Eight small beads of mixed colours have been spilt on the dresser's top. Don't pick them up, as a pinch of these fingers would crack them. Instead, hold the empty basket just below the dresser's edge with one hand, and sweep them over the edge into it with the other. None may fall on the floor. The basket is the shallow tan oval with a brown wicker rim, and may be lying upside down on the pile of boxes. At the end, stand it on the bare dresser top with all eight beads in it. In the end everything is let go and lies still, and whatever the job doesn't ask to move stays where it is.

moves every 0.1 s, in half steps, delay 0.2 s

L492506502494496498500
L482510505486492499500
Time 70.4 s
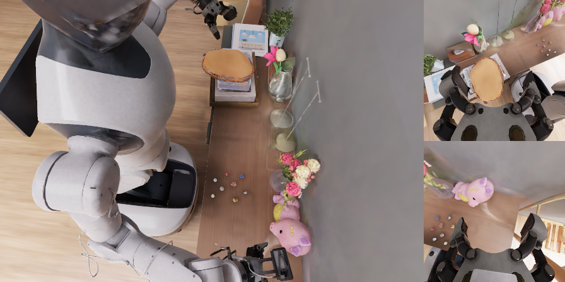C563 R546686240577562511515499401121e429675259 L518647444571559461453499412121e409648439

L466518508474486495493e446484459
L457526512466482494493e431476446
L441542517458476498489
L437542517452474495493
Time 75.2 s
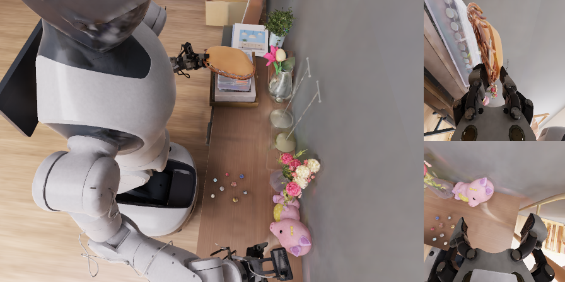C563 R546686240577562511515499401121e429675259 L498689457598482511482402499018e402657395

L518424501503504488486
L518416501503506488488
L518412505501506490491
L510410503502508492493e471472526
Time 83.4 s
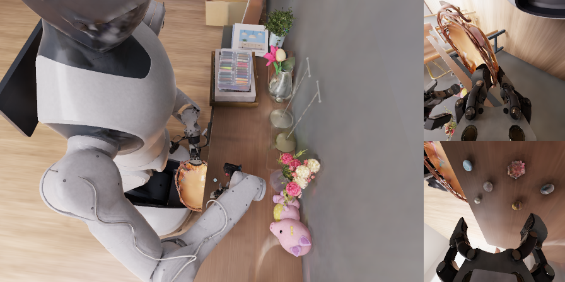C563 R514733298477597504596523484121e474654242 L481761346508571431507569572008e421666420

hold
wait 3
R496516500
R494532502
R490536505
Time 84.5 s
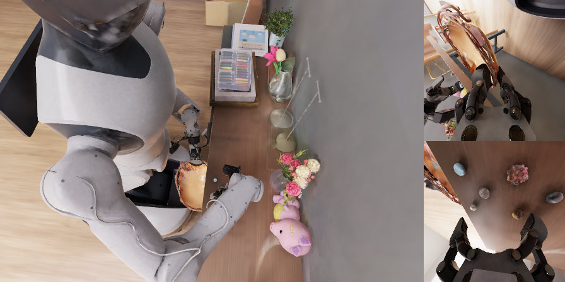C563 R513740298477597504596523483121e476653242 L481761346508572431507569572008e421666420

R451500513502498502500
R441500515502496506500e497488484
R441498513500498506500e503484486
R445496513500496504500
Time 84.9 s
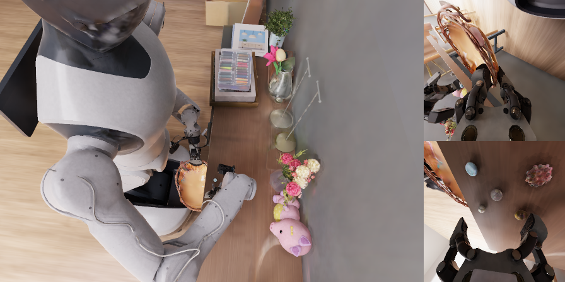C563 R505740300476597504596524484122e475651240 L481761346508572431507569572008e421666420

R445498515502496504500
R443498517502498506500
R441498517500498506500e502494496
R443498521500496504500e506492498
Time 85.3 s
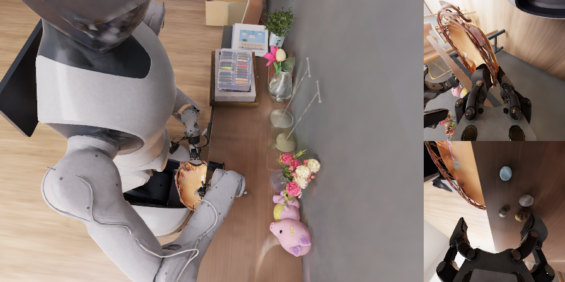C563 R496740302474596504595527485122e474650238 L481761346508572431507569572008e421666420

R445498519500496504500
R447498521502496504500
R445498521502496504500
R447498521e506498504
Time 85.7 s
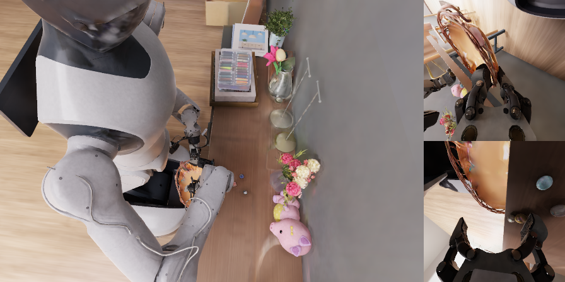C563 R485739306471596504595529487122e474650238 L481761346508572431507569572008e421666420

R449498521500498504500e512494505
R500500500500500500500
R500500500500500500500
R508502496498506498500
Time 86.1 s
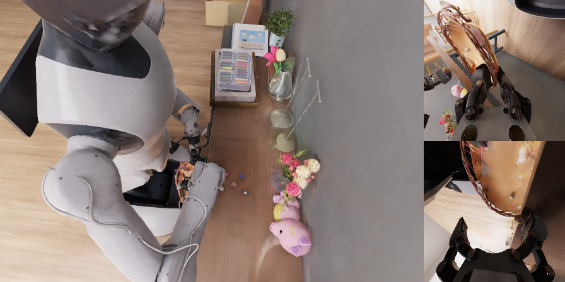C563 R478739309469595504594531487122e474650238 L481761346508572431507569572008e421666420

R494500504
R496500502
R496500502e492508500
R496500502e492508500
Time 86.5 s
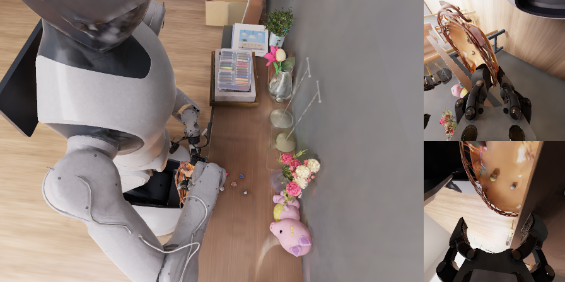C563 R479739308470595504594531485122e475649238 L481761346508572431507569572008e421666420

R496500502
hold
hold
R500484500
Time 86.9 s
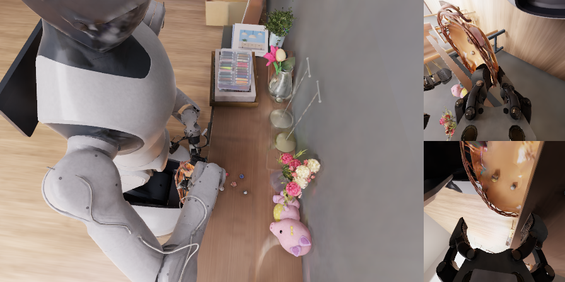C563 R479739308469595504594531486122e474649238 L481761346508572431507569572008e421666420

R502468500
R518464503
R528466505500498496500e530470500
R549480509500496494500e543470514
R565492515500492494500
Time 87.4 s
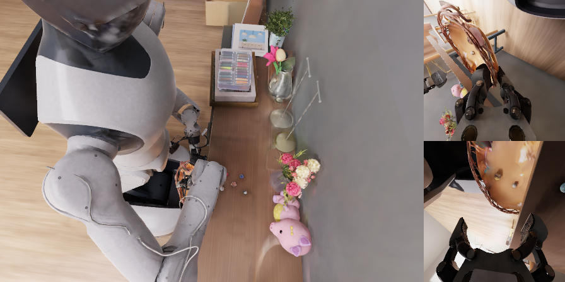C563 R479733309468595504594532486122e477647238 L481761346508572431507569572008e421666420

R591498521500490494500
R608500528500490492500
R622498534499490490500
R622498536500488492500e560474571
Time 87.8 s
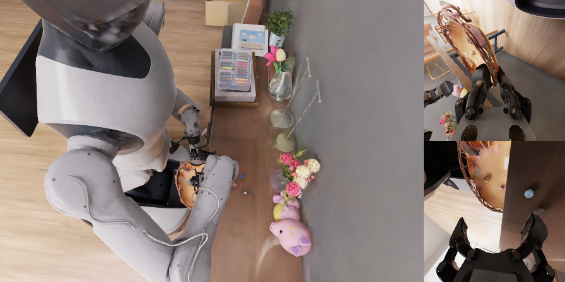C563 R492733312471596502595529492122e484644243 L481761346508572431507569572008e421666420

R614498534500490492500e554470571
R608498526499490490500
R575498522500492494500
R553498515
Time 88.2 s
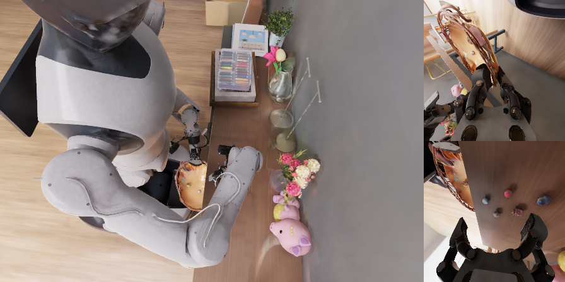C563 R515733318475597500597525500122e494641256 L481761346508572431507569572008e421666420

R529496511
R514496505e508488508
R506496504e506490502
R506498498
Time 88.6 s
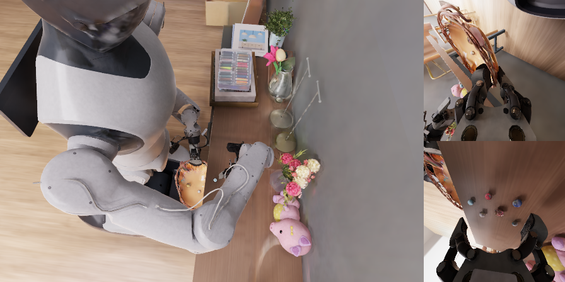C563 R523733321477597500597523503122e497640262 L481761346508572431507569572008e421666420

R504498500
R504498500
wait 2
R504514498500498498500
R504530498
R496536498
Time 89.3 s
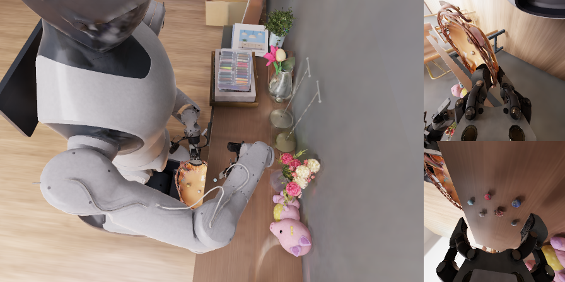C563 R525734321478598500598522503122e497639263 L481761346508572431507569572008e421666420

R492532500
R482520503
R472510507
R457504512502500500500
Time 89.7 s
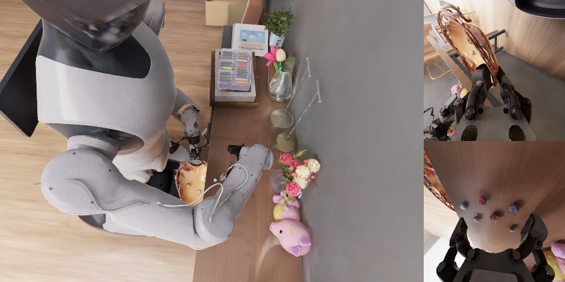C563 R524739320478598499598522503122e496641264 L481761346508572431507569572008e421666420

R445502513
R437502511500500504500
R438502509
R438500507500500506500
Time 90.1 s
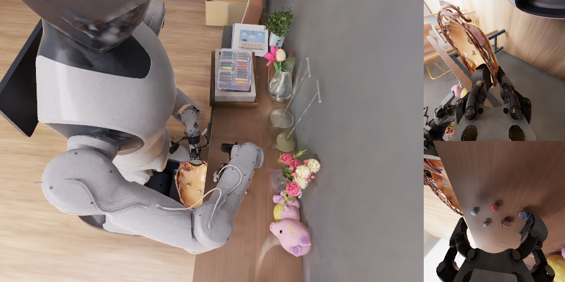C563 R515739323478598500598522502122e495643262 L481761346508572431507569572008e421666420

R438500505500500506500e497498488
R438500503500500506500e497496488
R440498499498500506500
R442498497
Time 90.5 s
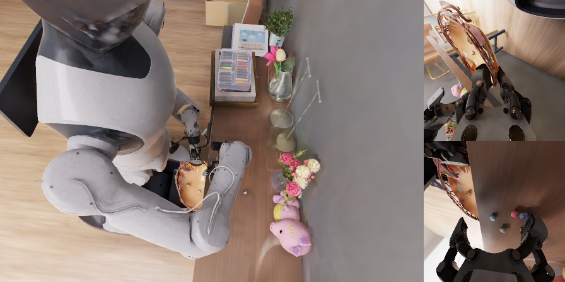C563 R504739325476597500597524501122e494643260 L481761346508572431507569572008e421666420

R438500497500500506500
R436500497500500506500
R438500495500500506500
R438500495500500506500
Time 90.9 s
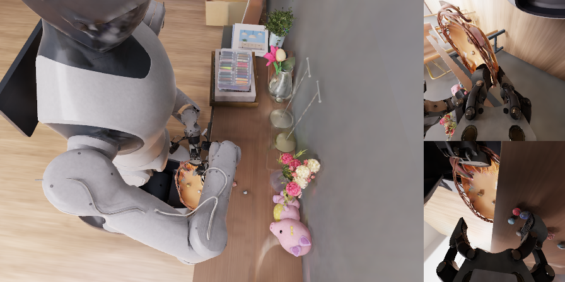C563 R493739325473596500596527500122e492644257 L481761346508572431507569572008e421666420

R442500495e497498488
R444500497500500504500e500496492
R450498495
R464494496500500504500
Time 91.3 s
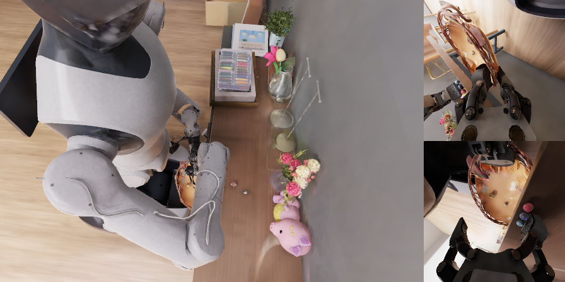C563 R482739324470595500595530499122e491645255 L481761346508572431507569572008e421666420

R472490497
R490476497
R502462498
R526468497
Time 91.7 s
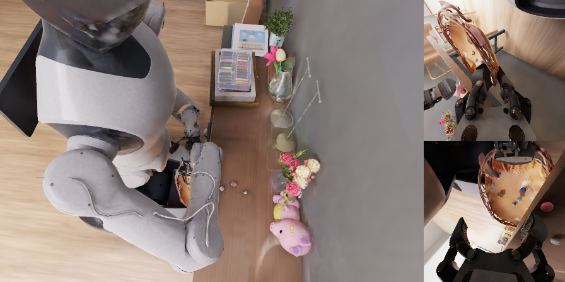C563 R476737323468595500595532499122e490644253 L481761346508572431507569572008e421666420

R536480494502502498500e518468493
R561492485500506496500e516466493
R587500475498508494500
R607504474500510492500
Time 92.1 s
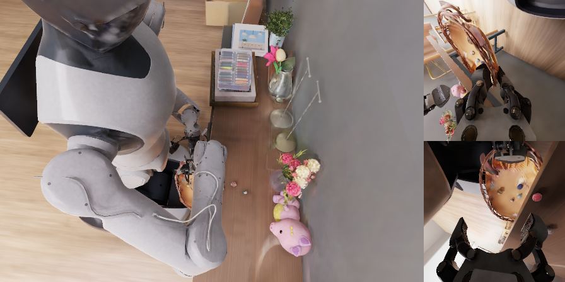C563 R481732323468595501595532498122e492640251 L481761346508572431507569572008e421666420

R617504472500510492500
R621502470500512492500
R623502471500512492500
R611502476500510492500
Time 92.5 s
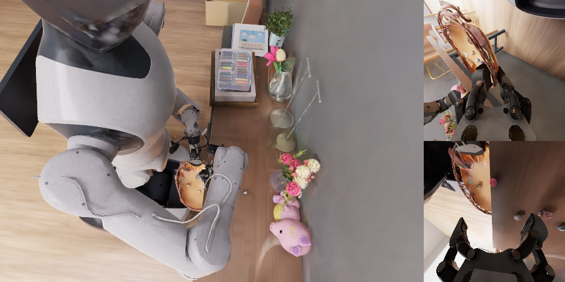C563 R502732317473596502596527492122e494636251 L481761346508572431507569572008e421666420

R599502479500510494500
R571500486500506496500
R552500489500504496500
R524500499
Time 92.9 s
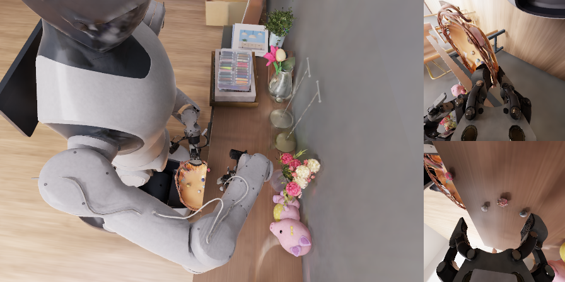C563 R524733311478597504596522485122e496634254 L481761346508572431507569572008e421666420

R508500500
hold
hold
hold
